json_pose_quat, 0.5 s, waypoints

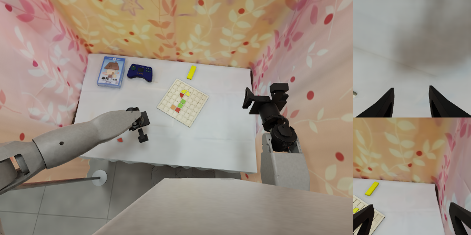R 442 -248 351, 92 -1 -38, -1 -100 0, 89. L 390 249 60, 15 7 -99, -34 94 1, 40. Base. Head 0 74. Camera 159 59 942, 28 0 -96, 1 -100 0
{"right": {"position": [0.442, -0.248, 0.351], "rotation": [0.002, 0.831, -0.002, 0.556], "gripper": 0.089}, "left": {"position": [0.390, 0.249, 0.060], "rotation": [0.080, -0.174, 0.981, 0.020], "gripper": 0.040}, "base": [0.000, 0.000, 0.000], "head": [0.000, 1.287]}

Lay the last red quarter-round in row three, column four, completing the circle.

{"left": {"position": [0.306, 0.357, 0.043], "rotation": [0.006, -0.207, 0.978, 0.005], "gripper": 0.042}, "base": [0.000, 0.000, 0.001], "head": [0.000, 1.285]}
